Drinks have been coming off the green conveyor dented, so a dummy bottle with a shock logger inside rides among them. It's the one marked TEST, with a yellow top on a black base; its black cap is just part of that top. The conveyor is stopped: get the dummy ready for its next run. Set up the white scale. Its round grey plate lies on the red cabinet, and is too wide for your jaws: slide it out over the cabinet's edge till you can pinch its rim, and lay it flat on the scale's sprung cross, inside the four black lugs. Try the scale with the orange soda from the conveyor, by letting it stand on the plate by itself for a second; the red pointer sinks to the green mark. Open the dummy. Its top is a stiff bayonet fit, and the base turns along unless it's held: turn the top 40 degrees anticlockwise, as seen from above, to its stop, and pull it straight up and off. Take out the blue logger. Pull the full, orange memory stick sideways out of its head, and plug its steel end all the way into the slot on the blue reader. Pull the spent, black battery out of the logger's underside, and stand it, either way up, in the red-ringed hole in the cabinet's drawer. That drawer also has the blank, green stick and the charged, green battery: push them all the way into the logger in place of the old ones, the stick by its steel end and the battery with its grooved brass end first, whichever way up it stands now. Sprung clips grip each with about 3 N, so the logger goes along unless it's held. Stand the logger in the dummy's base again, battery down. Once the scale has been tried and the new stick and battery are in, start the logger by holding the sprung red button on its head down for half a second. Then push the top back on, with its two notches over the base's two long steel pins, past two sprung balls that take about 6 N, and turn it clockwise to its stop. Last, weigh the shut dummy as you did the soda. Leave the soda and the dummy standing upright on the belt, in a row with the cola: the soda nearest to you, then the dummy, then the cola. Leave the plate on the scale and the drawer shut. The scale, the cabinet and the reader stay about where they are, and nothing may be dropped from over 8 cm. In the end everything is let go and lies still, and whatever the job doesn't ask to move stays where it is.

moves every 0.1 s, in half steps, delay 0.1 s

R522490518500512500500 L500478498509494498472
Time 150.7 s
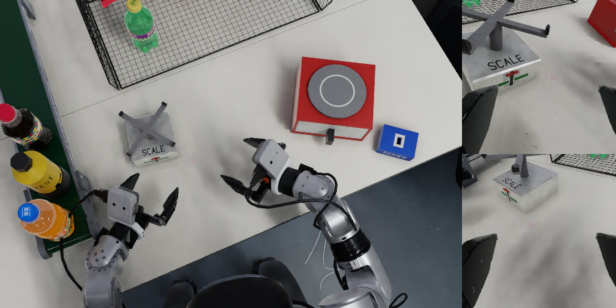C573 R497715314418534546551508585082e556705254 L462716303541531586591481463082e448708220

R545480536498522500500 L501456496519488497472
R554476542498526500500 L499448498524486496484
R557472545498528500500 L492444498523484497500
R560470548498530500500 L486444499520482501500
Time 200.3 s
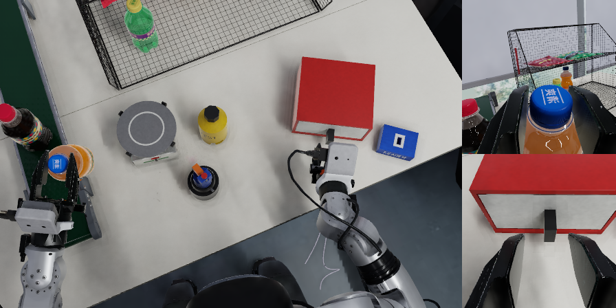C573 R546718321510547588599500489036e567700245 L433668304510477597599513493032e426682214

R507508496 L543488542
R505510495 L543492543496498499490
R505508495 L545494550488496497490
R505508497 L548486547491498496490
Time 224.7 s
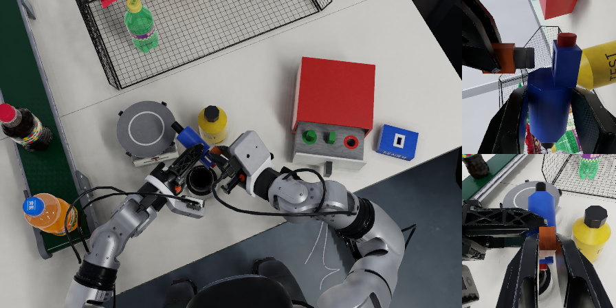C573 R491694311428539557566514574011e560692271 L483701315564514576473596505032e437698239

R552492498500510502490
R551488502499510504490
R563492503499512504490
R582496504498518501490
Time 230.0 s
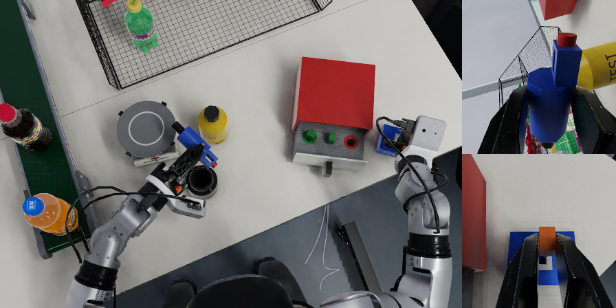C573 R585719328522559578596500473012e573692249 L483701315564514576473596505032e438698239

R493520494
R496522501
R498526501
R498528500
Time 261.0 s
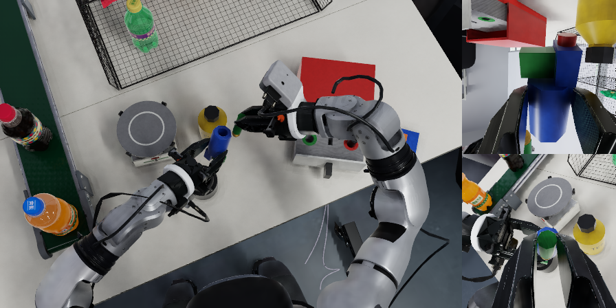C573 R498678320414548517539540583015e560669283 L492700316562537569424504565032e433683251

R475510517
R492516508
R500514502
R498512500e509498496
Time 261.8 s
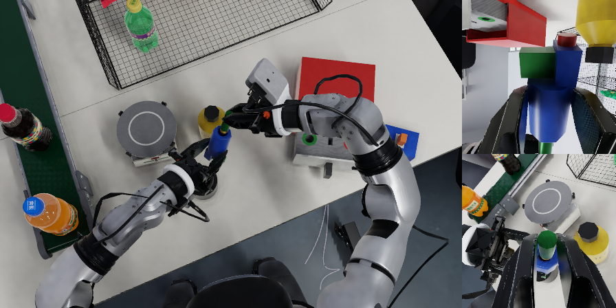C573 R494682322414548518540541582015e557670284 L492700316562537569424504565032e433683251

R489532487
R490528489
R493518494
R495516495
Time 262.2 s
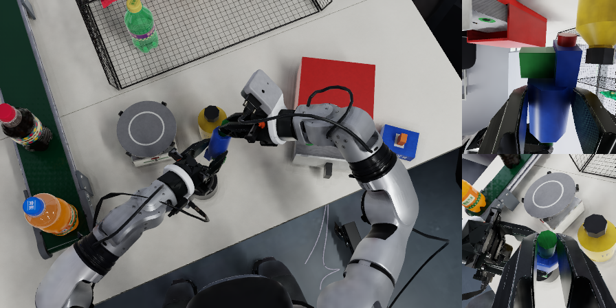C573 R492687320414548518540541582015e558673283 L492701316562537569424504565032e433683251

R496520493
R494520492
R495514495 L502496500
R497512495 L504494501
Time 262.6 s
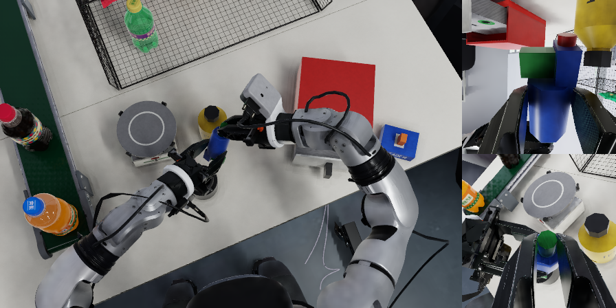C573 R492688320414547519540541582015e559675282 L491701316561538569424504565032e433683251

R499512494 L504494499
R499512494 L504494501
R500502498 L504494499
R502492500 L504494499
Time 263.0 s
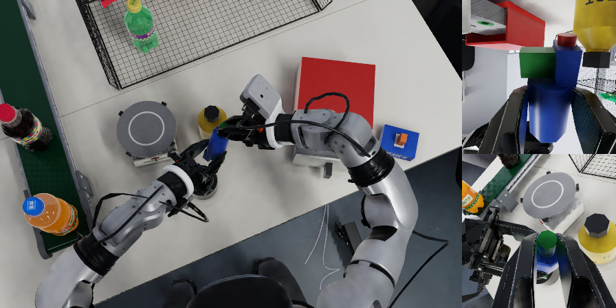C573 R492688320414547519540540582015e558675282 L491701316561538569424504565032e433683251

R502492500 L504494499
hold
hold
hold
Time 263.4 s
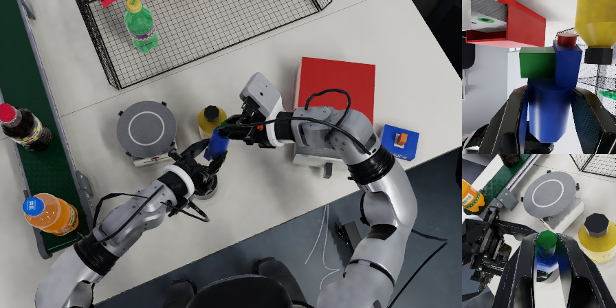C573 R492688320414548518540541582015e558674283 L492701316562537570424504565032e433683251

R500498500500500500514
R500500500500500500514
R500500500500500500512
R500496502 L491512502495496503490
L489512502495496503490
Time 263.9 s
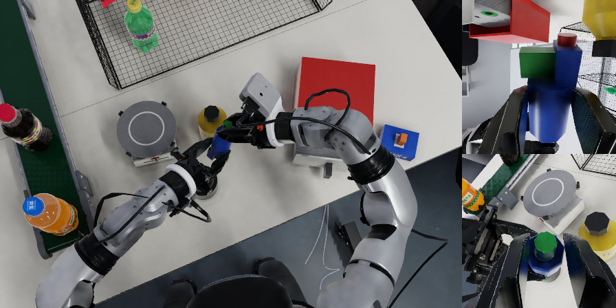C573 R492688319415549517540541582027e558674283 L493699316563535569425504566032e433683251

L491510502
L496506499
L498504500
hold
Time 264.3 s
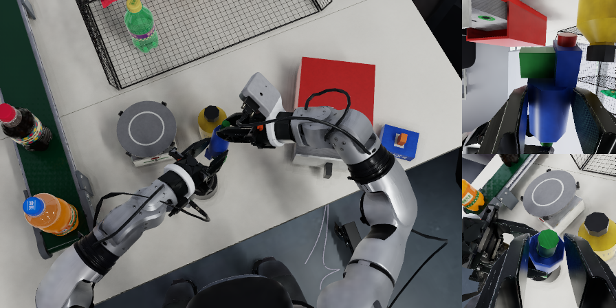C573 R492688319415549518540541582028e558674283 L492700316562537570424504565032e433683251

R526484494500500502512
R552470490500500500512
R572462485500500500507
R545474484 Le493480502
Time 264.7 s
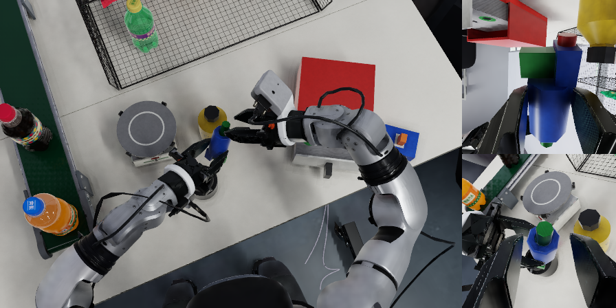C573 R498684319415548519541540582038e561673281 L492700316562537569424505565032e433683250

R512502476513498497500 L489486485499500487490e479476485
R489522469527498492500 L479474470498498475490
R482528463538498489500 L475462461498496465490
R480524462542498488500 L479450460499498463490
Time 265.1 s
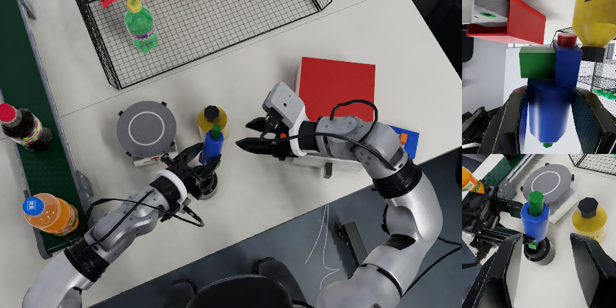C573 R501686314416550521541532585039e566674277 L488699313563534570423511563032e430680247

R477534457540500489500 L478442464503498464490
R477544451537502491500 L478444464501498463490
R483530467526502496500 L485458476502498474490
R485528468521504497500 L496472491481492460490
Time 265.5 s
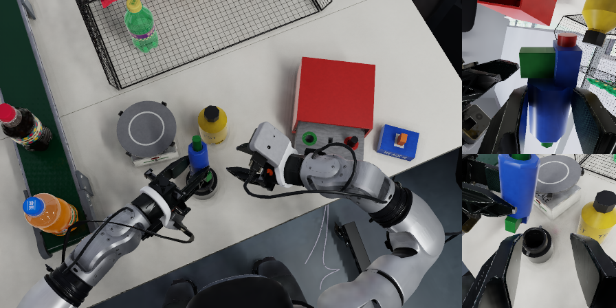C573 R497693306418549530541513590039e569680272 L484693306567522571426528561032e425678238

R484540465519506497500 L502484499456488446490
R482550454518504494500 L500494500443486439490e500500500
R488532472514504495500 L498500500429482427490
R498514491507502496500 L498500500418480414490
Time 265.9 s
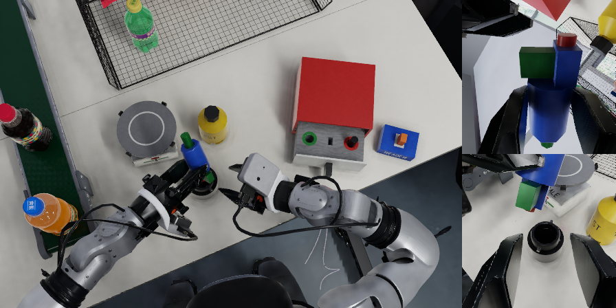C573 R493699299419547536542503591039e569686268 L484690305568519571436562545032e425678236

R502508500 L498500501408476403490
R504510501 L497496503407476401490
R504510501 L500498502406476403490
R504508501 L498496501406474403490
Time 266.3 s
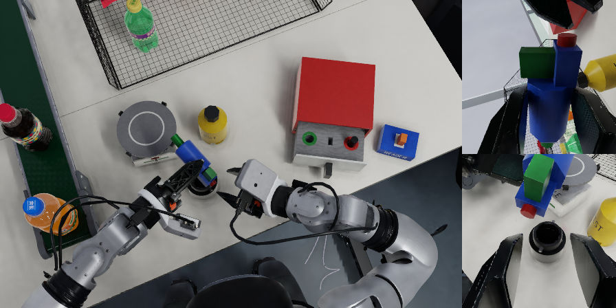C573 R493699298420547537543501591039e569687267 L484690305568519571478597494032e426681235

R502506500 L500496500407476401490
R502504499 L502496499407476401490
R502504499 L502496499407478401490
L502498499406478403490
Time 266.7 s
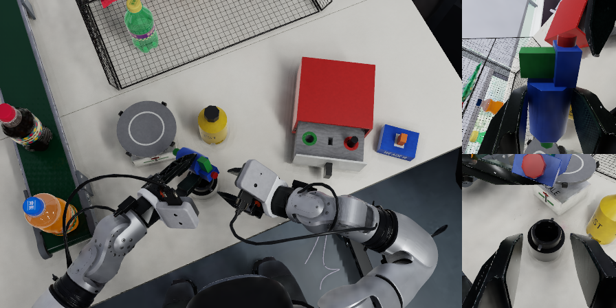C573 R493700298420547537543501590039e569687267 L484690305568519571537574445032e427686234

L500506498439478423490
L500514498468476447490
L500516498488474464490
L502512500494474468490
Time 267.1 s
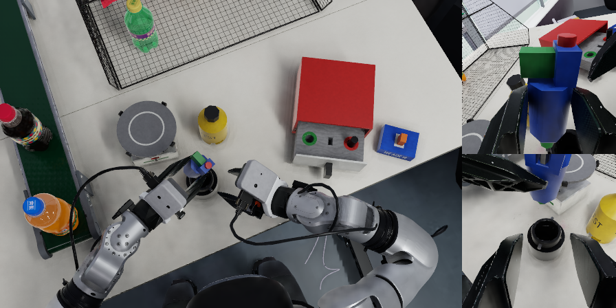C573 R493700298420548538543501590039e569687267 L484693305564516575570529434032e430691232

L500514500494474468490e533546475
L502516500495476468490e537546474
L502516499496478472490
L500518500499478477490
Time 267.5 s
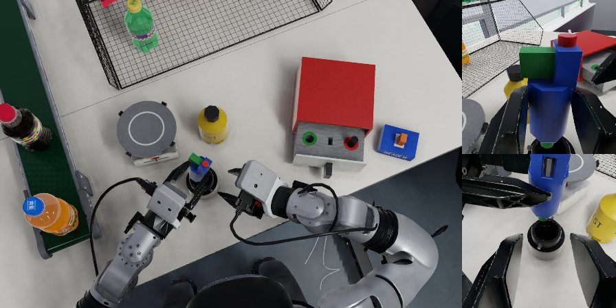C573 R493700298420548538543501590039e569687267 L483696305554508584583510446032e436699228

L503528497499488485490
L505530497502496492490
L507528498
L510514494
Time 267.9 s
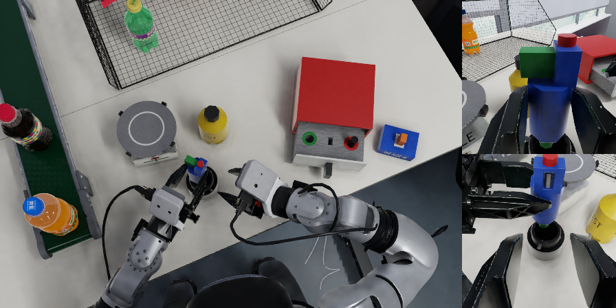C573 R493700298420548538543501590039e569687267 L482701306546506588589502453032e439702225

L510512494
L510512492
Re506490499 L510516494
Re506490499 L512516493
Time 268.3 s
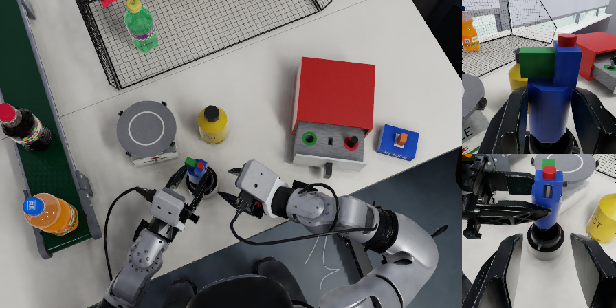C573 R494700298421548538543501590039e569687267 L482704306546505589589502454032e440703224

L512514495
R496500499 L512512493
R498500500 L512506493
L512502493
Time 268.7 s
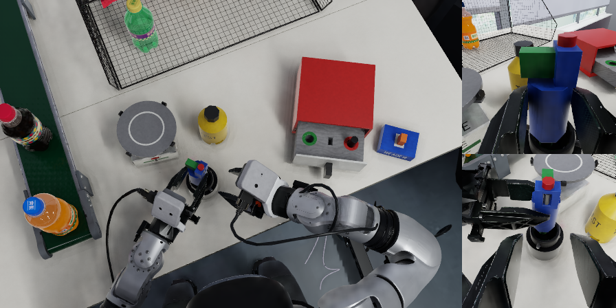C573 R494700299421548538543500590039e569686267 L482706306546505589589502454032e441704224

L512498493
L512498493
L512498493
L512498493
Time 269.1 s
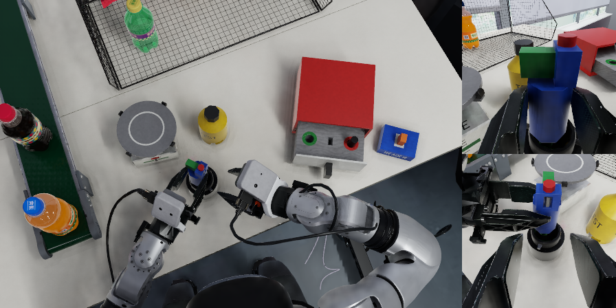C573 R493700298420547538543501590039e569686267 L482707306546505588589502454032e441704224

L510498494
L507498496
L504498499
hold
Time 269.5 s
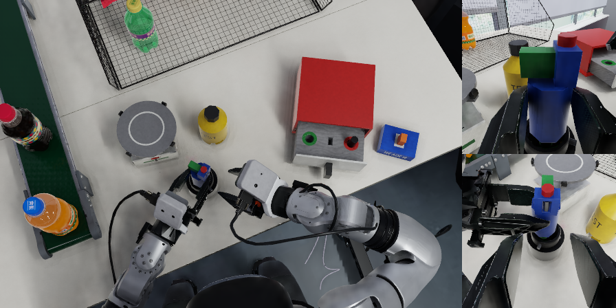C573 R493700298420547538543501590039e569686267 L483707305547504588588502452032e442704223

hold
hold
hold
R500500500500500500461 L499504504
R500500500500500500461 L501508506502498499490
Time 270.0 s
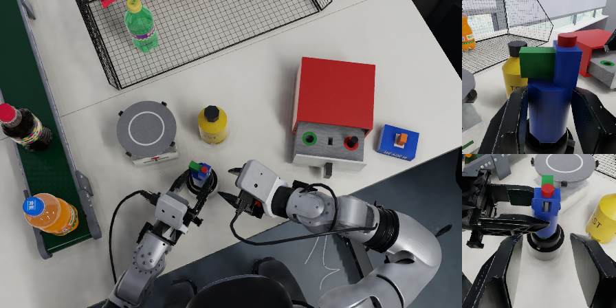C573 R493700298420548538543501590032e569686267 L484707305548504588588502452032e442704224

R500500500500500500474 L499514506
R500500500500500500494 L500518502
R481504510 L498536500
R464508522499500498500 L500552500
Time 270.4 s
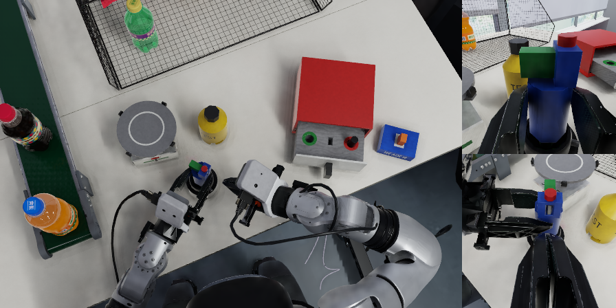C573 R493700299420547538543501590000e568686268 L484709306547502588588502453032e443705224

R456516528497502495500 L498548500
R465522526498502491500 L499530498
R474522522498502491500 L500516498
R486522515499502494500 L500510498
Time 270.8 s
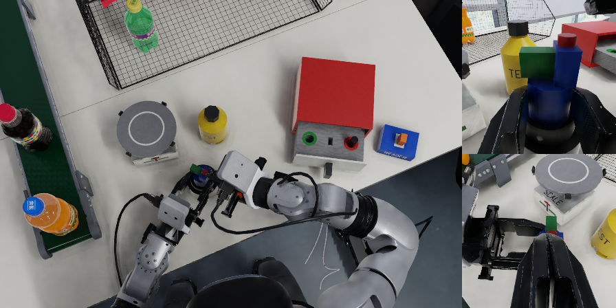C573 R485701302420549536542502591000e562688273 L483715306547502588588502453032e445707224

R496524507 L500506498
R499522504
R498512501
R500512500
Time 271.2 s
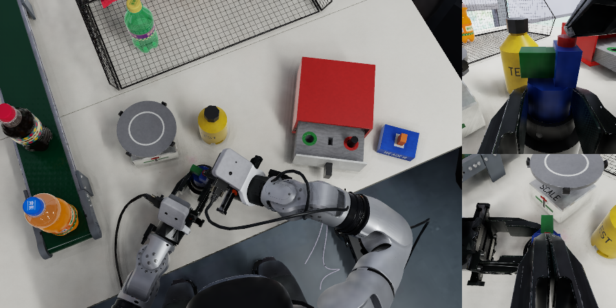C573 R485705304422550537544501590000e560689274 L483716306547502588588502453032e446707224

R505516497
R507518498
R507518498
R507518498
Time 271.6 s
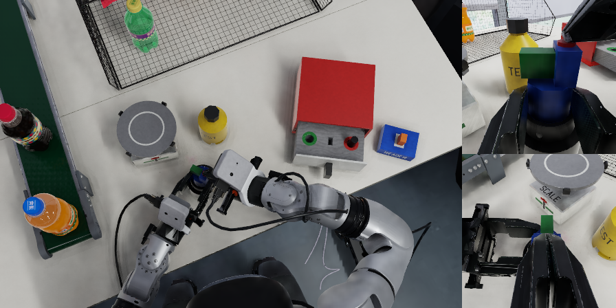C573 R484705304421548538544502590000e561690273 L483716306547502588588502453032e446707224

R507518498
R507518496499500494500
R507518496498500493500
R507518496498500493500
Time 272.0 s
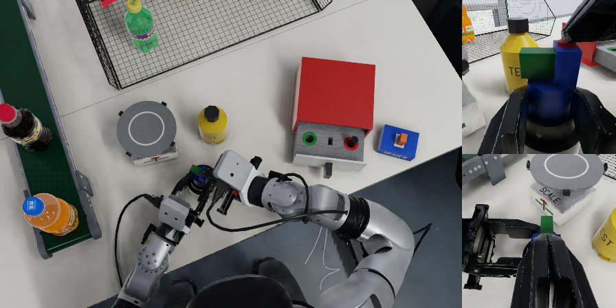C573 R484705304420547538544501590000e561690272 L483716306547502588588502453032e446707224

R507518496498500493500
R507518496498500493500
R507518496498500493500
R507518496498500493500
R507518496498500493500
R507518496498500493500
R509518496498500493500
R507518496498500493500
R507518498498500493500
R507518498498500491500
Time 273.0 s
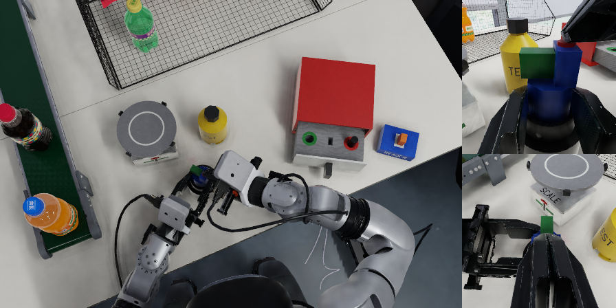C573 R484705304420547538544501590000e561690272 L483716306547502588588502453032e446707223

R507518498498500491500
R507518496498500493500
R505488497498500493500
R503458497498500493500
R500440498
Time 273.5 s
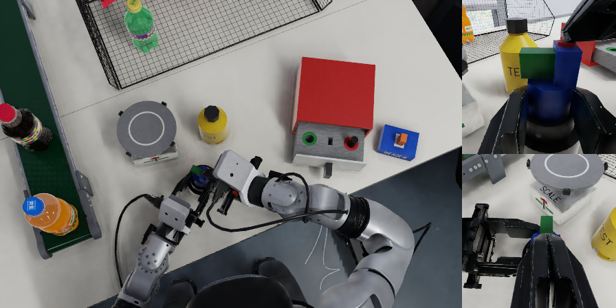C573 R485704304421549538543500590000e561689273 L484716306547502588588502453032e446707223

R509456521503508511540 L500502502500500500525
R520480544507518522540 L500502502500500500525
R528492569515526530540 L498500501500500500521
R527486577523526532524 L497494503
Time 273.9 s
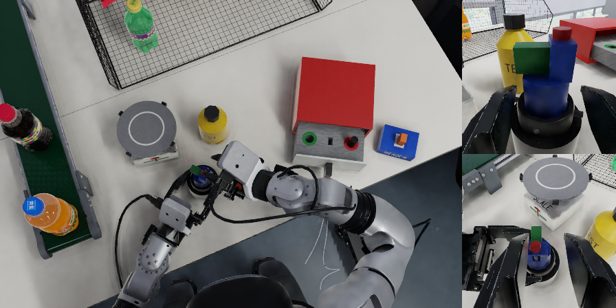C573 R487700307421545542549504587035e561689273 L484717306548504588588502452054e446707223

R523488582527528531511 L497494503
R521490583528526529500 L497494503
R513494557520518517500 L499494504
R511500548519514513500 L489488487502504499526
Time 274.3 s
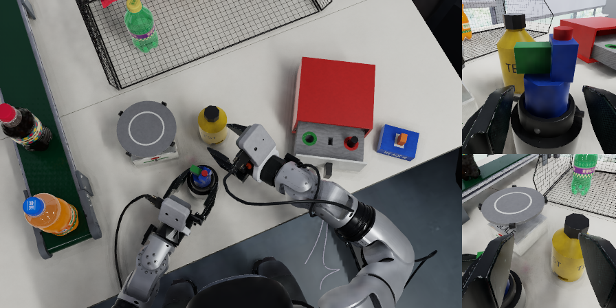C573 R491699321423525559562504578053e562694267 L484717306548503588588502452055e445706223

R508502543518514513500 L482486471500508498526
R511506546518516513500 L480484464501508496514
R508504533515512508500 L487486476501506496500
R502500515509504504500 L488486481503506497500
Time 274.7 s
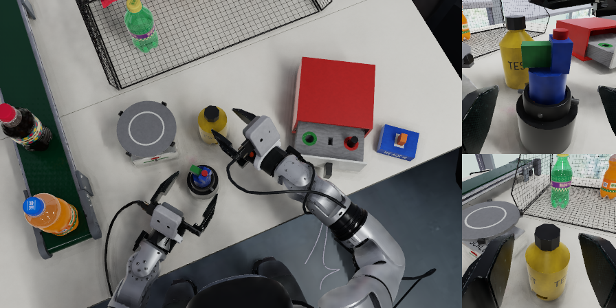C573 R493701329428514568569502572053e559697266 L481715301551503586586502449080e443705220

R497496503 L488490483500506498500
R497496497 L486492480
R497496497 L490492483500504498500
R495494497 L489492485
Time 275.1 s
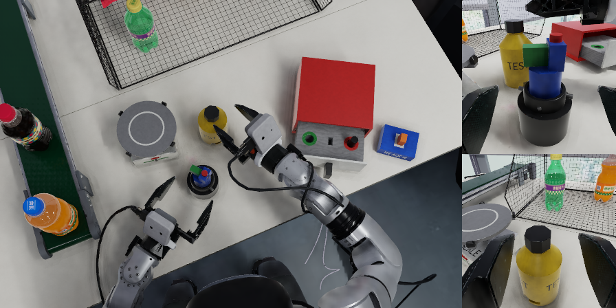C573 R494701330429512569570502572053e558698266 L479714298554503584584501446080e440703217

R497496497 L489492485500504498500
R497496497 L489494485
R497496497 L490494489500502498500
R498496500 L495496495
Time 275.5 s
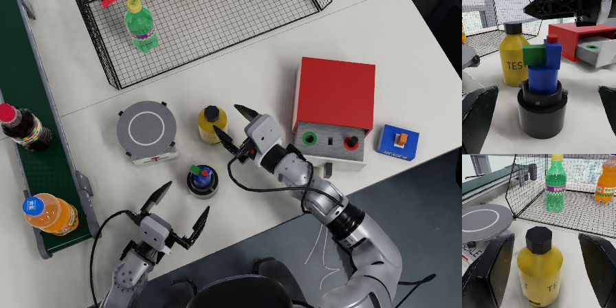C573 R493701330428511569570501572053e558698266 L478713296555502583583501444080e439701215

R498498500 L497498497
hold
hold
hold
hold
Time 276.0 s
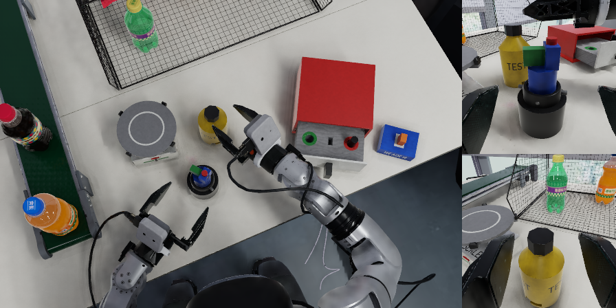C573 R493700330428511569569501572053e558698266 L478712295556502583583500444080e439701215

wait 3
R491528504
R482556508
R484554506
R473536524
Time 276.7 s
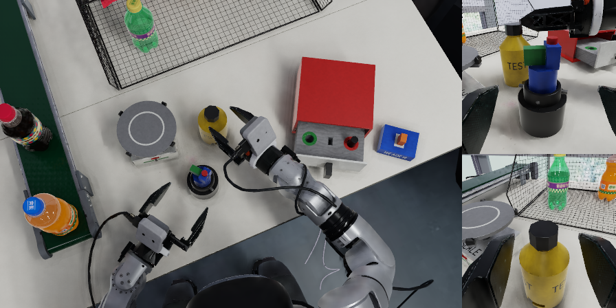C573 R491705331428511569570502572053e555700266 L477712295556502583583500444080e439701215

R457518541
R465516535
R483518519
R494514509
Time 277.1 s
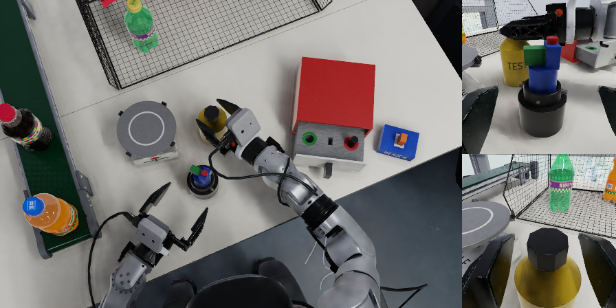C573 R485708336428510569570501572053e548700269 L477712295556502583583500444080e439701215

R490504506500500498460
R494502501500500498460
R496502499500500498460
R497502497500498500471
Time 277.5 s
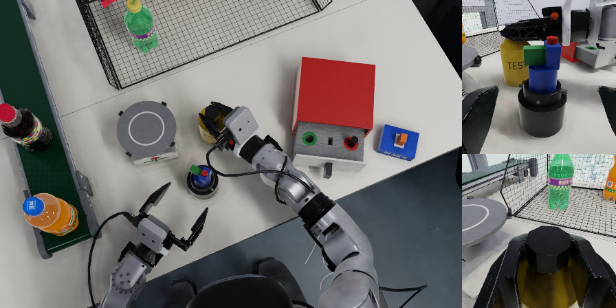C573 R484709337429511569570501572029e547700270 L477712295556502583583500444080e439701215

R497502497500498500471
R499502498500498500471
R499468498
R499434498
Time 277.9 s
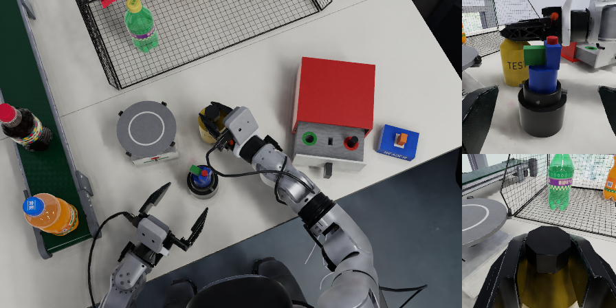C573 R484709337429511569570500572029e547700271 L477712295556502583583500444080e439701215

R497408489500492502490
R495402480501484504490
R495412464499472506490
R493418453499464506490
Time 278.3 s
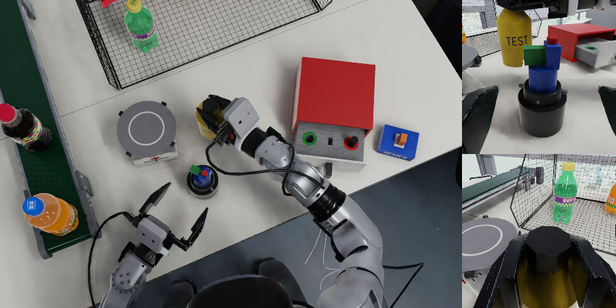C573 R484696335425512565565499576029e551696274 L477712295556502583583500444080e439701215

R489420446498460508490
R491420446501460506490
R491420446501458506490
R494420447501458506490
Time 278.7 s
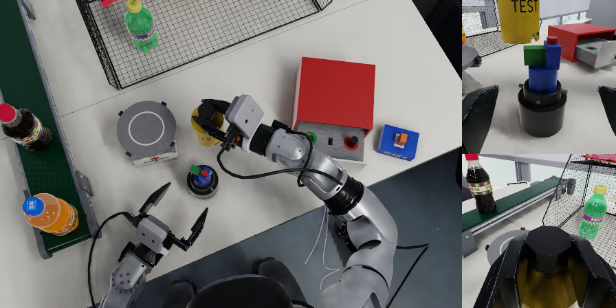C573 R482684326412511545546500589029e555690276 L477712295556502583583500444080e439701215

R494436441499460506490
R494456439497464505490
R496472456499474504490e501496502
R498484465499482504490
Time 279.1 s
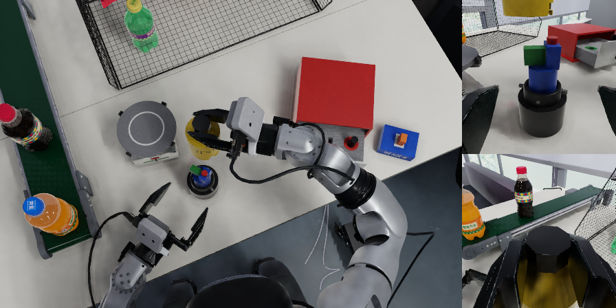C573 R480676316403511523524501597029e557685279 L477712295556502583583500444080e439701215

R500494473501488502490
R500502473502490500490
R501504480502492500490
R502502484501494502490
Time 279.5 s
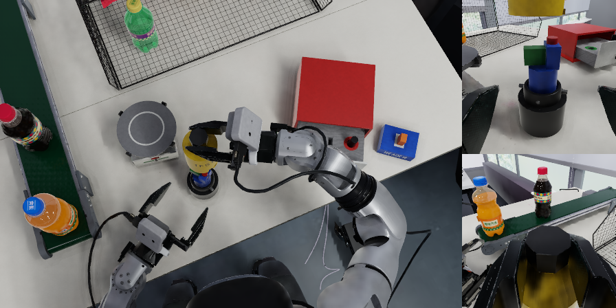C573 R479675310402511514515501599029e558686278 L477712295556502583583500444080e439701215

R503502486501496502490
R503500488501496502490
R501500488502496500490
R500502490500496500490
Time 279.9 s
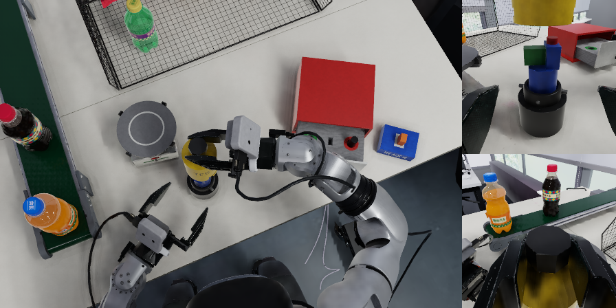C573 R479677307401511511511501599029e558687277 L477712295556502583583500444080e439701215

R502500492
R504498499
R505498503
R505498505
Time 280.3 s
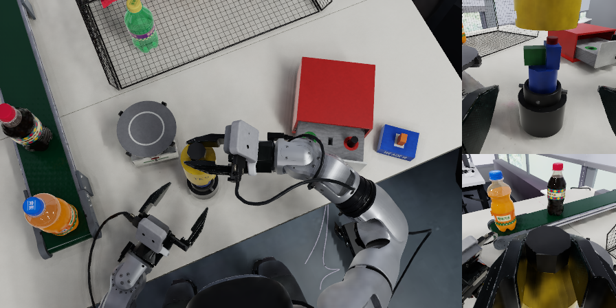C573 R478677305401511509509501600029e558687277 L477712295556502583583500444080e439701215

R505498505
R505496505
R505496505
R503494505
R501496502
hold
